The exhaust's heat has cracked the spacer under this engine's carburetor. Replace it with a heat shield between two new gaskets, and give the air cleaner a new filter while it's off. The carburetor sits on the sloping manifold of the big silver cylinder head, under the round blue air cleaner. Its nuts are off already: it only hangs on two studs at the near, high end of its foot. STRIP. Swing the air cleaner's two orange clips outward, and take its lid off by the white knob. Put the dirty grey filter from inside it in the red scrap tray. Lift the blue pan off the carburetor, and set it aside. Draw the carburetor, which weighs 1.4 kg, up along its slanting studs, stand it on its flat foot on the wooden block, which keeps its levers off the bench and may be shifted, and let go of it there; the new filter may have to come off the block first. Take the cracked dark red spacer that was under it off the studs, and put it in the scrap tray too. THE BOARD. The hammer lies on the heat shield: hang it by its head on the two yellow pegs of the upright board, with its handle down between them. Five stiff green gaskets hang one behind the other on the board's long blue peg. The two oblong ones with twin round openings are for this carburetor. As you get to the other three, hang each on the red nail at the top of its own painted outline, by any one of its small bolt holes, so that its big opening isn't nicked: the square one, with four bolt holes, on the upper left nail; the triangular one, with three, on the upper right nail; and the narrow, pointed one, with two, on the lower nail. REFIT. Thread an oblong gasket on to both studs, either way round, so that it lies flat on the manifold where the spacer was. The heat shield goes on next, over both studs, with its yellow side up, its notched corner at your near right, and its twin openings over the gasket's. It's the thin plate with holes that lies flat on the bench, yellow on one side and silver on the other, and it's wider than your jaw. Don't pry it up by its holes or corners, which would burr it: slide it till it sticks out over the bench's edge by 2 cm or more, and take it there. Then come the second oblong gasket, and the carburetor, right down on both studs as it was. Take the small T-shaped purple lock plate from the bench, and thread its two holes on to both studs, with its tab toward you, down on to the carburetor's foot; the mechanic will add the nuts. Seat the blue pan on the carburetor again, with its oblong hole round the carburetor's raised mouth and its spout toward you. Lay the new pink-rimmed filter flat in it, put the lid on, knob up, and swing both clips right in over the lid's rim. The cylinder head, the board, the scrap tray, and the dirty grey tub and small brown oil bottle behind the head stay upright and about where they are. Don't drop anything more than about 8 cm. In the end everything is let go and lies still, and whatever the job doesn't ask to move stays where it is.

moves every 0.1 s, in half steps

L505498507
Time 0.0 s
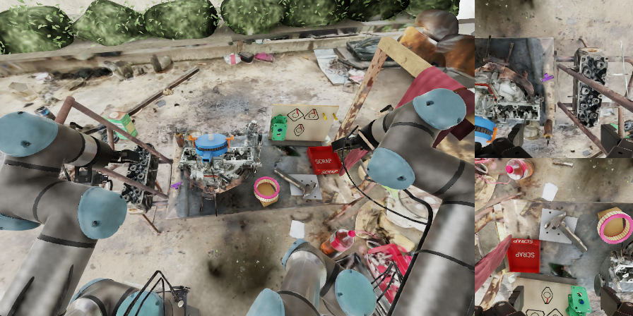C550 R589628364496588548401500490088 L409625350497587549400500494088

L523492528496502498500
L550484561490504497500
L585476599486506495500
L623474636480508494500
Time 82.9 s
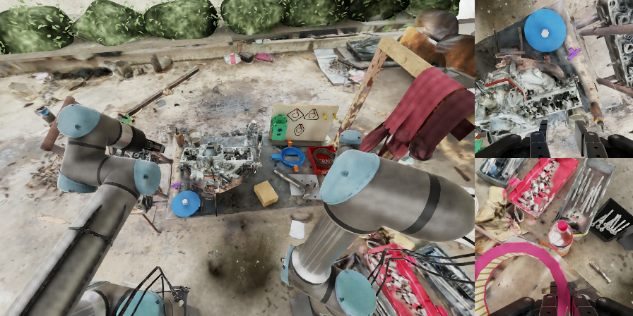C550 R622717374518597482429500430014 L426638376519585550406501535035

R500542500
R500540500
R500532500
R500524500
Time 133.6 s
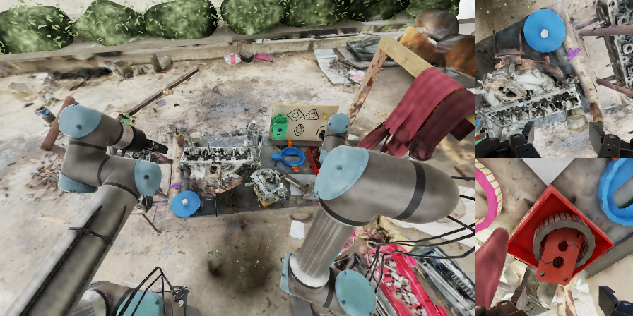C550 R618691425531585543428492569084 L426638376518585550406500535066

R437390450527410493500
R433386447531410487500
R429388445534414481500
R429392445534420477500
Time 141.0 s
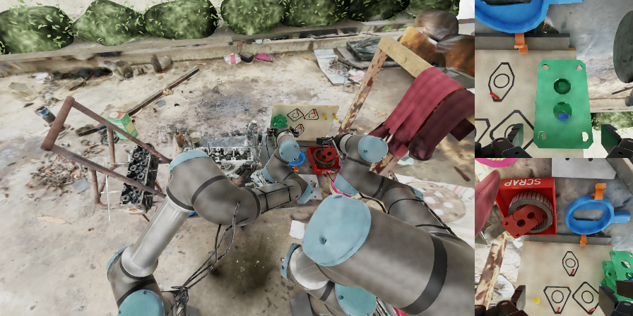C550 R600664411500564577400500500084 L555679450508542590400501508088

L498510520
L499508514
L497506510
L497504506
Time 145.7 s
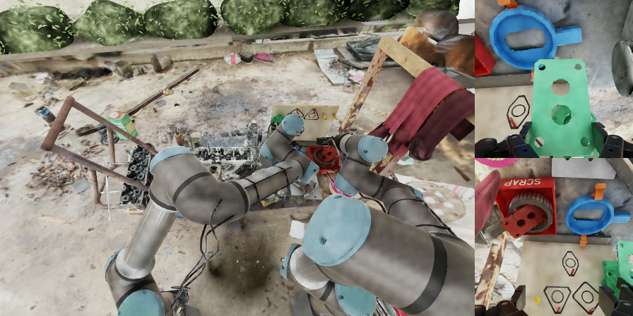C550 R600664411500564577400500500084 L558679442512575566402500518070

L466494438430502501490
L457484426428500501490
L450472415428496499490
L447464408430494499490
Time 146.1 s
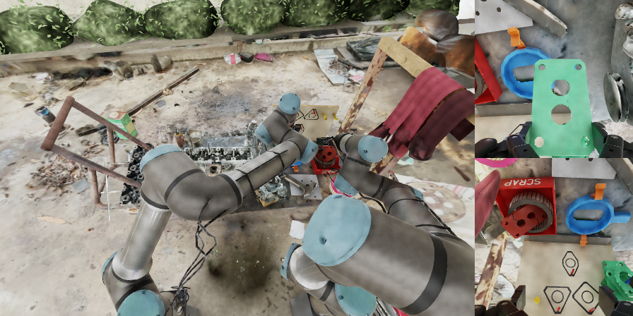C550 R600664411500564577400500500084 L555678435512589544402504518070

L443456404434490500490
L445450404438490498490
L447450408444488499490
L452450419452490499490
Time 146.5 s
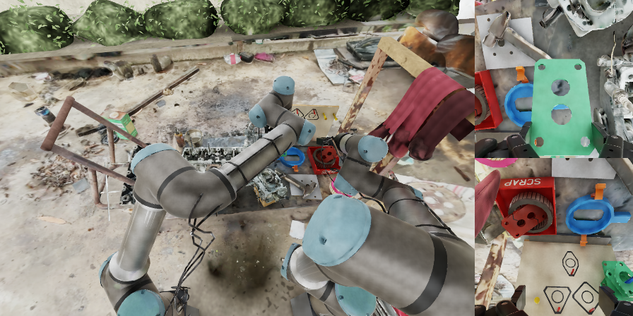C550 R600664411500564577400500500084 L547672422511598516401509512070

L460458432462490498490
L471466451472492499490
L481478468482494500490
L488486483490498499490
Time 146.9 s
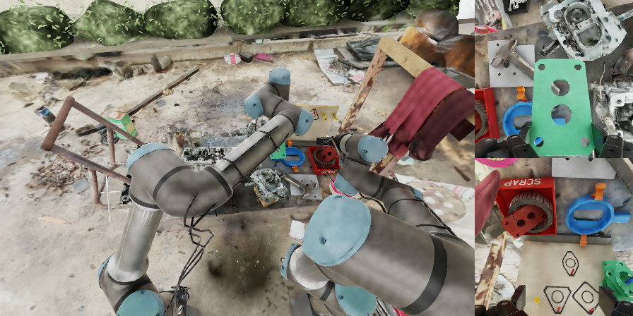C550 R600664411500564577400500500084 L544668415511599503401511507070

L493494491
L496496498
hold
hold
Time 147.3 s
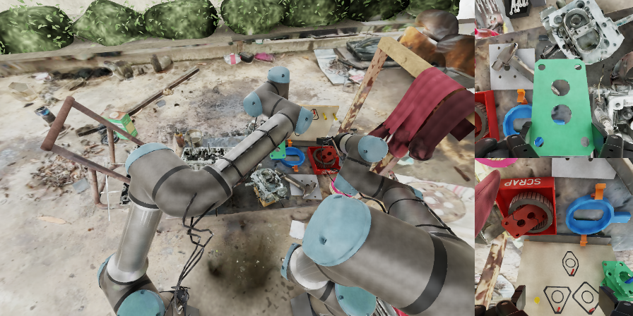C550 R600664411500564577400500500084 L543667415511599502401511507070

L486504501498500502490
L450514499489502509490
L398526492478502518490
L343536483465506529490
L294542468450508535490
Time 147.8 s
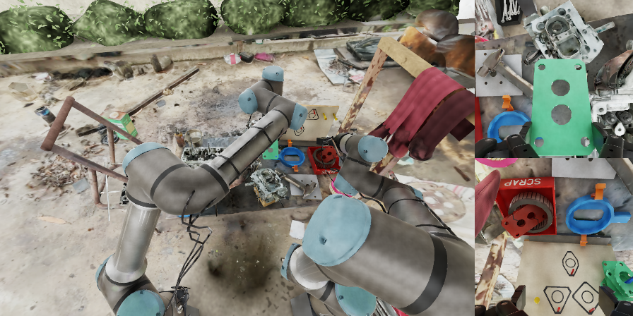C550 R600664411500564577400500500084 L533669414505600494400505507070

L261538453440508536490
L249524438434508536490
L258510428433508530490
L288498429439506524490
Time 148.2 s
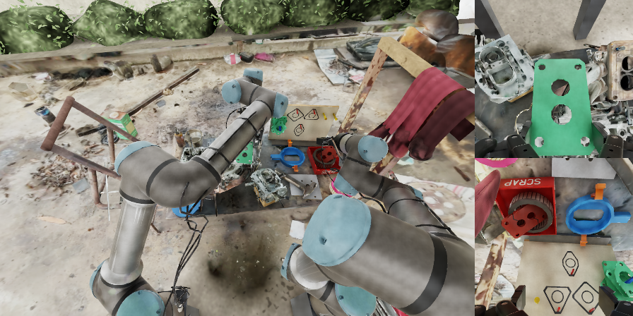C550 R600664411500564577400500500084 L504672407490595469401493511070

L339494440452504517490
L393494460467502511490
L440498476479502506490
L469500487490500503490
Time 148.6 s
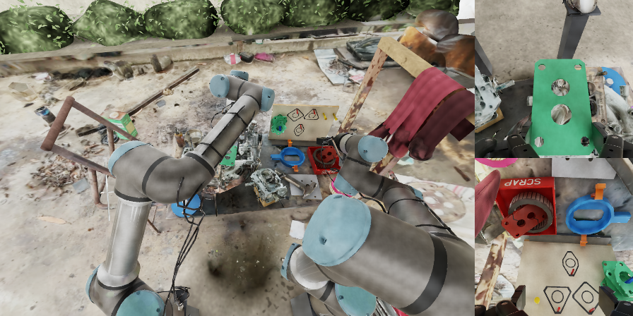C550 R600664411500564577400500500084 L488671402484588455402489514070

L486502495
L494504497
L498504500
L500504500
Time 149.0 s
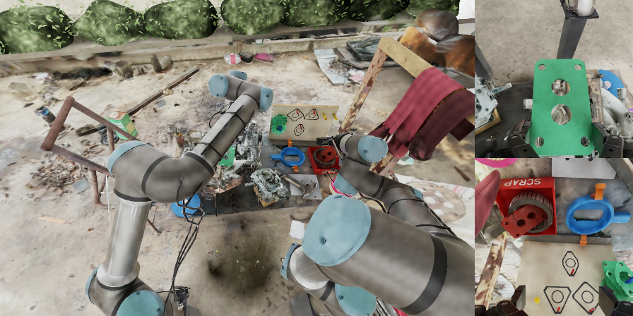C550 R600664411500564577400500500084 L487671401484587453402489514070

hold
hold
hold
L478516500488496499490
L430546495461486492490
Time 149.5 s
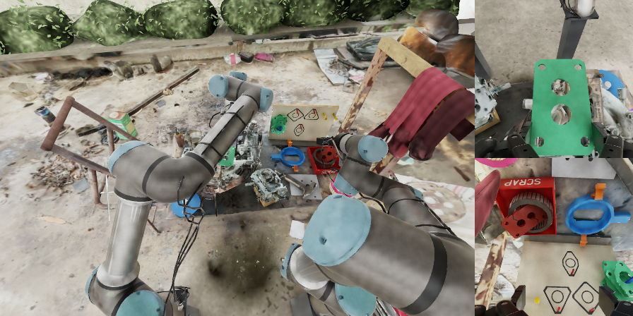C550 R600664411500564577400500500084 L486672401484586452402489513070

L384572491435474482490
L374574492430470477490
L400558492444474480490
L434536496463482486490
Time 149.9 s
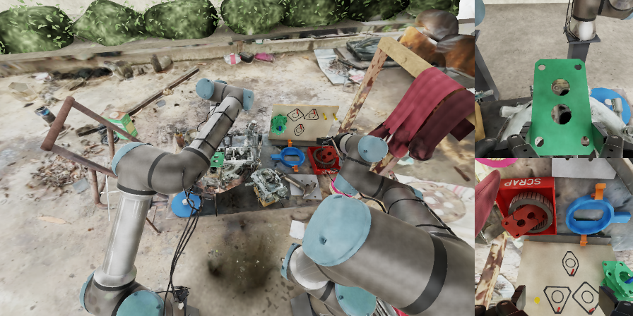C550 R600664411500564577400500500084 L473681400496572430400498505070

L464518499479490492490
L482508500490494495490
L492502501
hold
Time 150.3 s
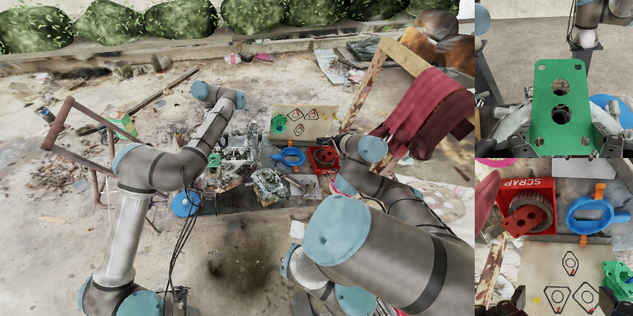C550 R600664411500564577400500500084 L470683400500567426400501501070

hold
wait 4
L502502498
L502506496
L501510494500502500490
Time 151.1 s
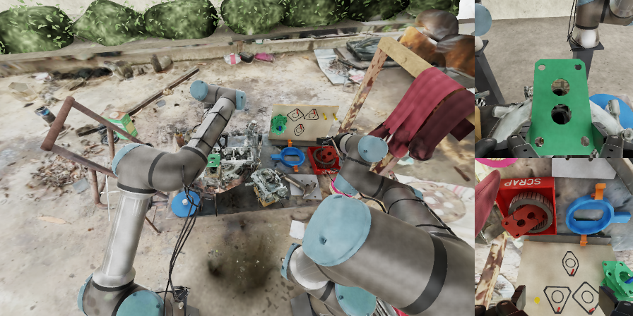C550 R600664411500564577400500500084 L470683400501567426400502501070

L501510492
L501508494
L501508494
L501508494
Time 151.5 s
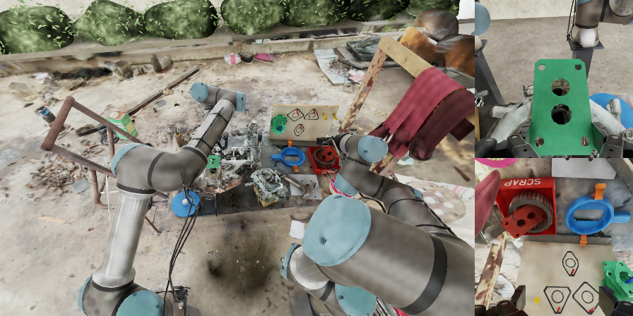C550 R600664411500564577400500500084 L470684399500567426400502501070

L501508494
L501508494
L500506496
L500506496
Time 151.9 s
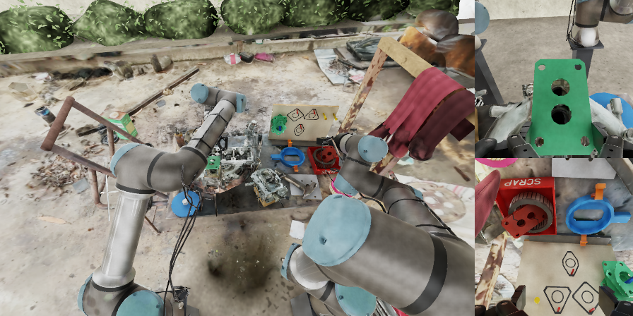C550 R600664411500564577400500500084 L470685399500567426400502501070

L500506496498502500490
L502506496
L502504496
L501506494
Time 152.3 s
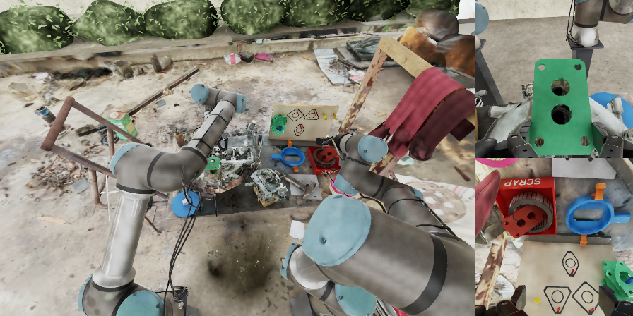C550 R600664411500564577400500500084 L470686398500567425400502502070

L501508494
L501510494
L500510496
L500506496
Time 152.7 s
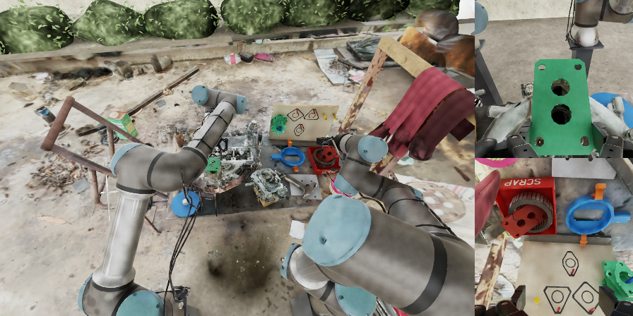C550 R600664411500564577400500500084 L470687398500566425400502502070

L500504496
hold
hold
hold
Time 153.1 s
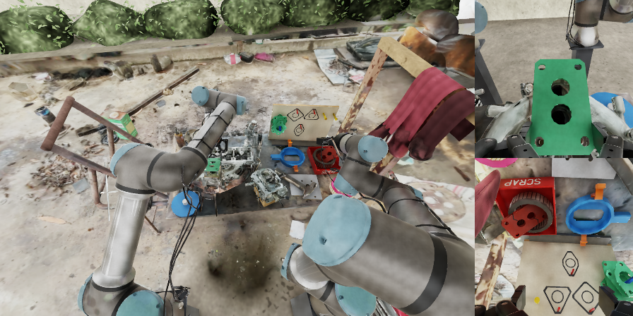C550 R600664411500564577400500500084 L470687398500566425400502502070

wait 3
L502500500
L502502500
L502504500
L500506498
L500508498
L500508498
L500508498
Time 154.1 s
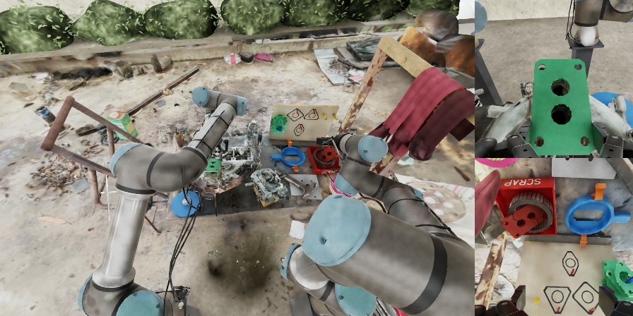C550 R600664411500564577400500500084 L470688397499566425400502502070

L500506498
L500506498
L500506496
L500504498
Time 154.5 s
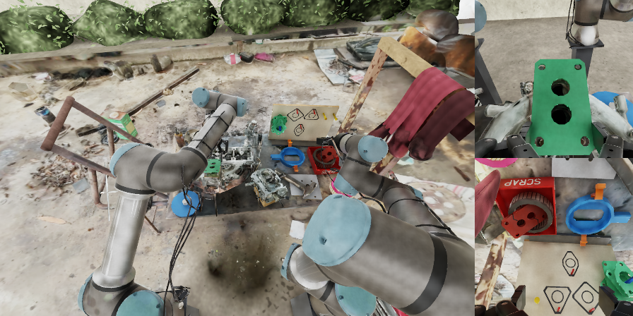C550 R600664411500564577400500500084 L470689397499566425400502503070

hold
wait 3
L500506498
L500510496
L499516494
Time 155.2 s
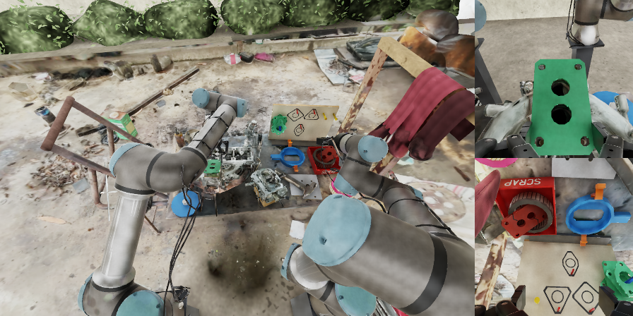C550 R600664411500564577400500500084 L470690397500566425400502502070

L499518492
L499518492
L501514494
L500510496
